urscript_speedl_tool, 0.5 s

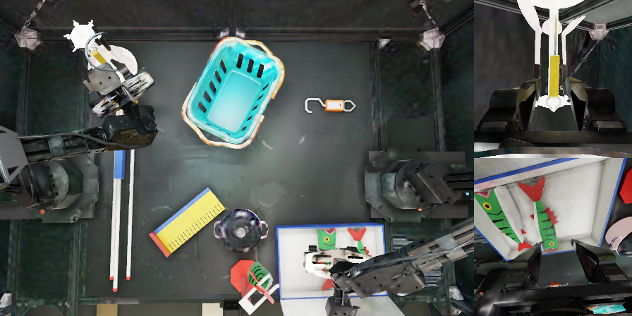R 237 800 -168, 0 100 5, -100 -1 6, 60. L -301 731 279, -54 31 79, -82 1 -57, 29. Camera 888, 1 100 9, 100 -1 0

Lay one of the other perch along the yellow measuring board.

speedl(in_tool([0.013, -0.030, 0.014, 0.01, -0.14, -0.10]), a=5) # right
rq_move(0) # right
speedl(in_tool([0.000, 0.000, 0.000, 0.00, 0.00, 0.00]), a=5) # left
rq_move(128) # left
